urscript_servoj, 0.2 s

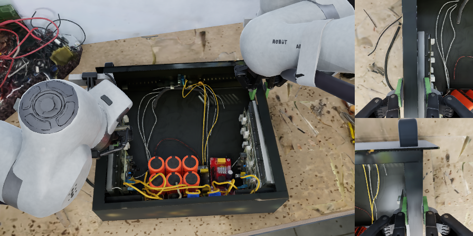R joints -3 25 12 -110 -7 129 21, 600 -246 109, -7 -1 -100, -14 -99 2, 25. L joints -22 11 1 -138 15 166 -27, 537 127 114, 32 -4 -95, -11 -99 0, 36. Camera 204 30 771, 48 -9 -87, -19 -98 0
servoj([-0.0518, 0.4309, 0.2097, -1.9114, -0.1171, 2.2478, 0.3680]) # right
rq_move(183) # right
servoj([-0.3780, 0.1938, 0.0215, -2.4060, 0.2607, 2.8998, -0.4728]) # left
rq_move(149) # left

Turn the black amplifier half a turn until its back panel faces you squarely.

servoj([-0.0546, 0.4530, 0.2143, -1.8300, -0.1148, 2.2307, 0.3411]) # right
rq_move(255) # right
servoj([-0.3964, 0.1089, 0.0251, -2.4262, 0.2910, 2.8488, -0.5134]) # left
rq_move(255) # left
